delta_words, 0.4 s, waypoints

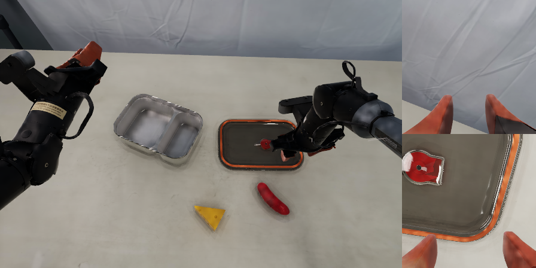R 237 590 289, 1 100 2, 98 -2 18, 59. L -206 345 370, 19 1 98, 81 -57 -15, 30. Camera 648, 0 86 50, 100 0 0

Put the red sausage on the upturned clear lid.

R left 58 up 7 near 101 tipaway 7 ccw 28 tipleft 5 open 1 L tipaway 0 open 1
